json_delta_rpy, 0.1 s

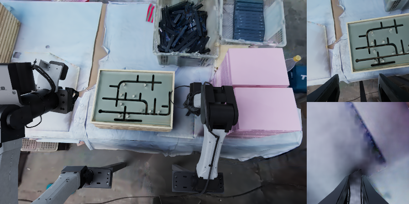R 368 -255 23, 17 -13 -98, -59 -81 1, 17. L 274 228 487, 52 -7 -85, -14 -99 0, 51. Camera 103 -48 1006, 28 2 -96, 4 -100 -1

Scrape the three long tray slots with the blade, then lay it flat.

{"right": {"position": {"x": 0.2, "y": 0.0, "z": 8.7}, "rotation": {"roll": 0.0, "pitch": 0.0, "yaw": 0.3}, "grip": 0.00}, "left": {"position": {"x": -0.6, "y": -11.9, "z": -7.7}, "rotation": {"roll": -0.2, "pitch": -0.8, "yaw": -1.6}, "grip": 0.51}}
